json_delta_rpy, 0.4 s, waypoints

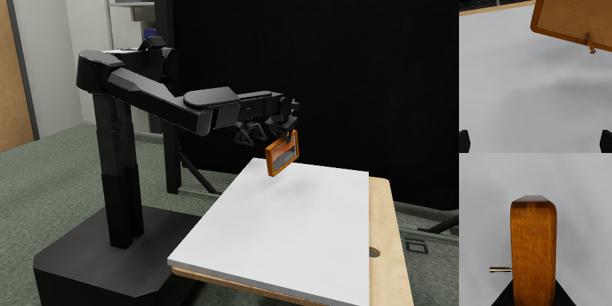R 567 102 179, 18 38 -91, 90 -43 0, 21. L 424 240 115, 86 -35 -38, -38 -92 1, 89. Camera 784 -1146 581, -31 89 -34, 94 33 0

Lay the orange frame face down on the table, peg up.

{"right": {"position": {"x": 13.4, "y": -11.5, "z": -6.2}, "rotation": {"roll": 20.6, "pitch": 21.8, "yaw": -16.7}, "grip": 0.00}, "left": {"position": {"x": -0.1, "y": -0.2, "z": 0.1}, "grip": 0.90}}
